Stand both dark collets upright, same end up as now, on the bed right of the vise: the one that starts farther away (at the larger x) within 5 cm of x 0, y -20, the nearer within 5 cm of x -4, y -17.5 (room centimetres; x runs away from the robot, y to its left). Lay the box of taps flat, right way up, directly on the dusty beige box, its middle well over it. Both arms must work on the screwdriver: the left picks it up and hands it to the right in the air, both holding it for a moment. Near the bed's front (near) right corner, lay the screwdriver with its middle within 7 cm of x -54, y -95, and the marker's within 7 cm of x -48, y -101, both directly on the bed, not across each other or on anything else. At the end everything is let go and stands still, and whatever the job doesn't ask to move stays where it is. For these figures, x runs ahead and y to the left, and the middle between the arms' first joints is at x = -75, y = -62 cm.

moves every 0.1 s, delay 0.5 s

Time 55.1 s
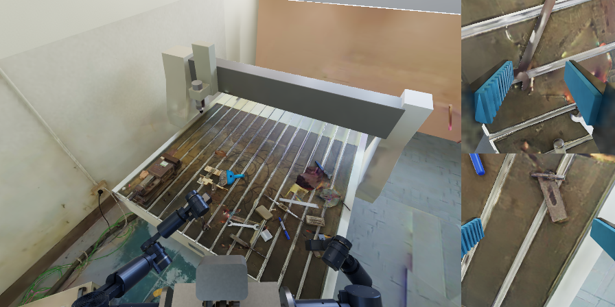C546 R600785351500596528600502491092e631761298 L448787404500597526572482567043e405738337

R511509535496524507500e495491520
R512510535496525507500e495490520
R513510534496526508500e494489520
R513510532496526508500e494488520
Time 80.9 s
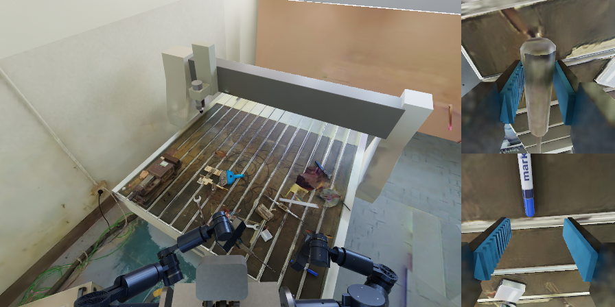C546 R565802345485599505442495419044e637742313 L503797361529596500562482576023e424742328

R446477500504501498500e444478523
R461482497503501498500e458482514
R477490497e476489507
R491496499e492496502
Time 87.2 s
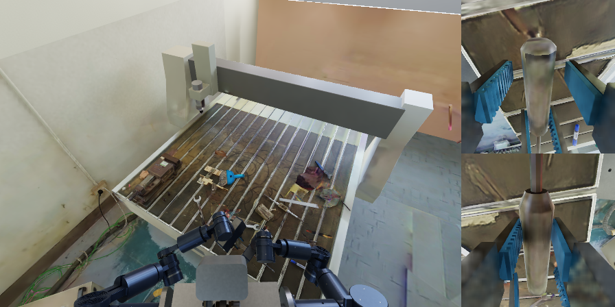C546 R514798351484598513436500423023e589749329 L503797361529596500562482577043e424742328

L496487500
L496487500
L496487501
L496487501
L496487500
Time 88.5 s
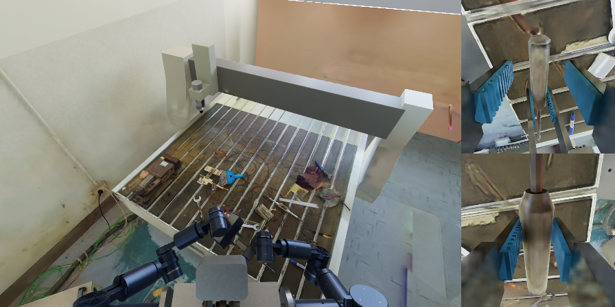C546 R514798351484598513436500423023e591751328 L499786361529596500562482577043e423739331

R568517466499495501490e554531443
R573513463500495499490e554522437
R570507465501496497490e549512439
R558502471502497496490e539503450
R536500481501498498490e524500468
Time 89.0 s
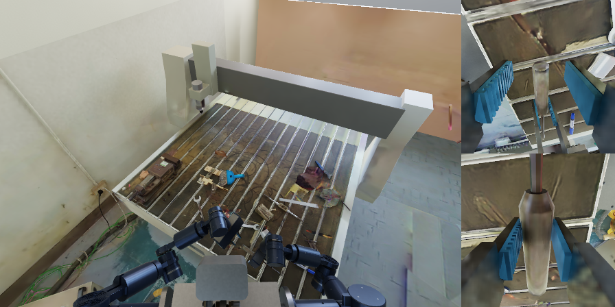C546 R530803343480598509442495418023e603758316 L499786361529596500562482577043e423739331

R514500492e510499487
R503501499
hold
hold
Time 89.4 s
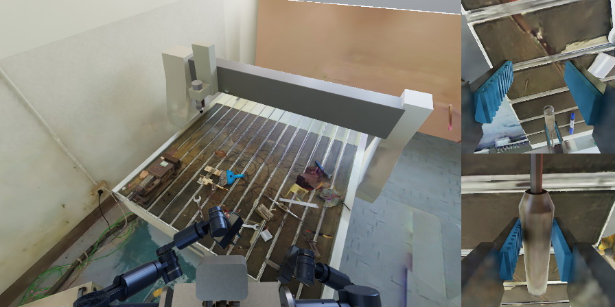C546 R559806329482598510448499414023e622766296 L499786361529596500562482577043e423739331

hold
R500506500
R500512500
R501514500
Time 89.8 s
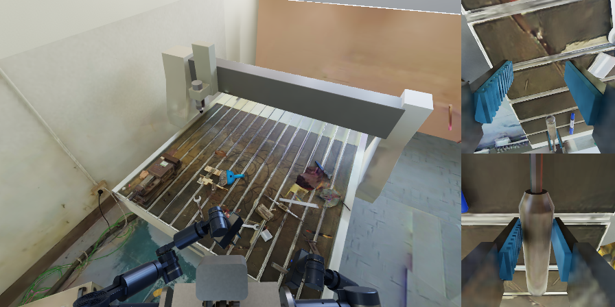C546 R562806327482598510449499414023e627766289 L499786361529596500562482577043e423739331

R500514499
R500514499
R500510500
R500506500e496503493
R500504500e496504494
R500503500
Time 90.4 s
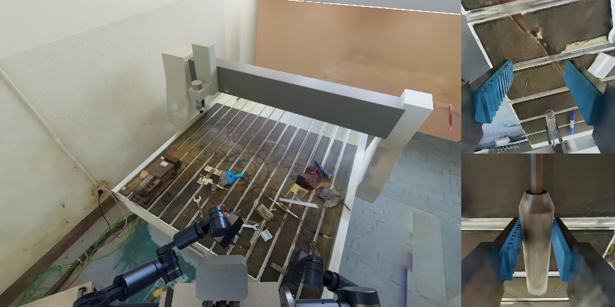C546 R562810328482598510449499414023e628766287 L499786361529596500562482577043e423739331

R500501500500500500520
R500500500500500499520
R500500500500500499512
hold
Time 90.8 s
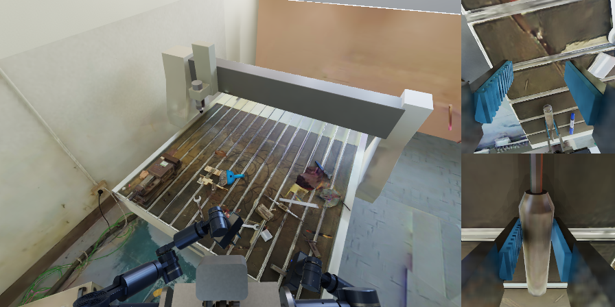C546 R562815327482598510449499414023e628766284 L499786361529596500562482577043e423739331

hold
hold
R500494500
R500488500
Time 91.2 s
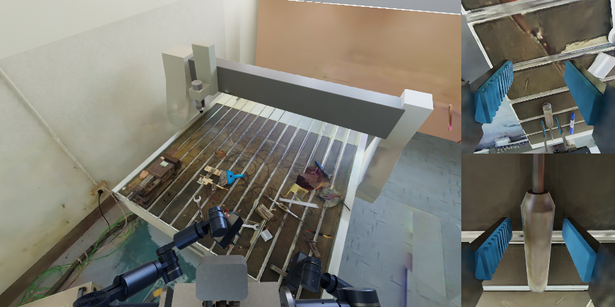C546 R562815327483598510449500414043e628767284 L499786361529596500562482577043e423739331

R500487501
R500489500
R498489502
R495488505
R495488506e487504509
R495488506e487504509
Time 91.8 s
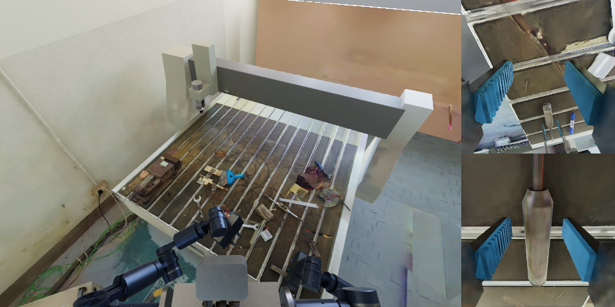C546 R562811327483598510449500414043e626767286 L499786361529596500562482577043e423739331

R494488505
R495488506
R496491505
R499496502
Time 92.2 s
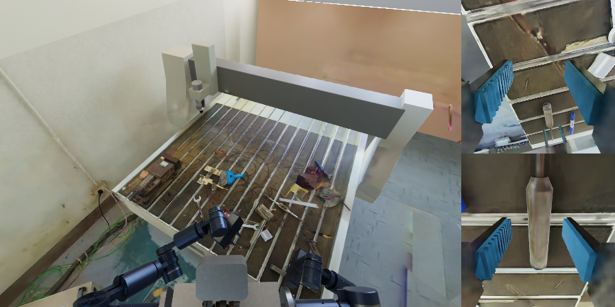C546 R561807329483598510449500414043e624767290 L499786361529596500562482577043e423739331

hold
hold
hold
hold
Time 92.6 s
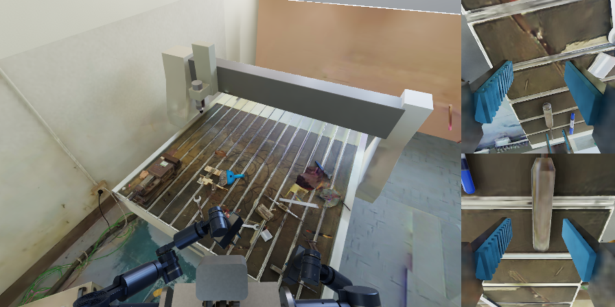C546 R559802331483598510449500414043e619768294 L499786361529596500562482577043e423739331

hold
hold
hold
hold
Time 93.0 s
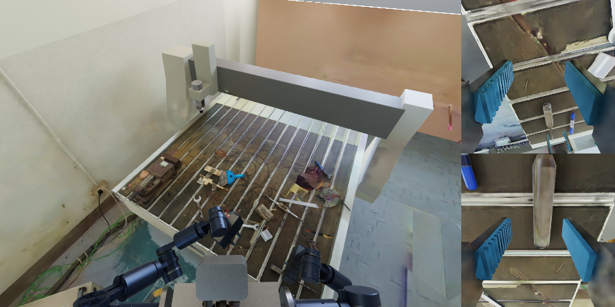C546 R559801331483598510449500414043e619768295 L499786361529596500562482577043e423739331

hold
hold
hold
hold
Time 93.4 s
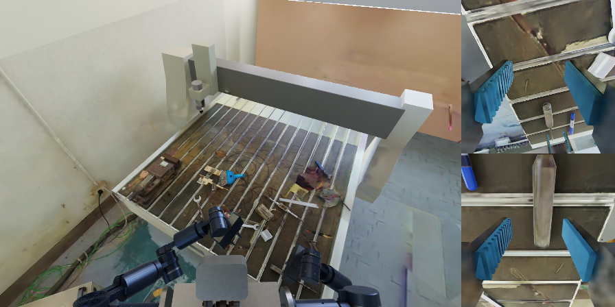C546 R559801331483598510449500414043e619768295 L499786361529596500562482577043e423739331

hold
hold
hold
hold
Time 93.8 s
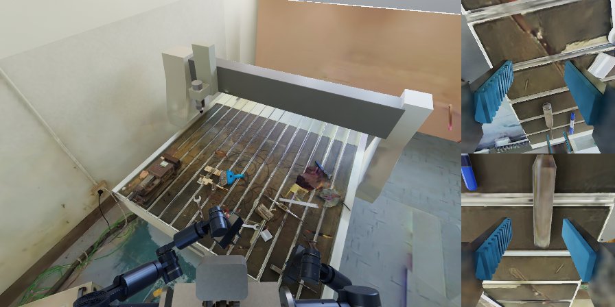C546 R559801331483598510449500414043e619768295 L499786361529596500562482577043e423739331

done
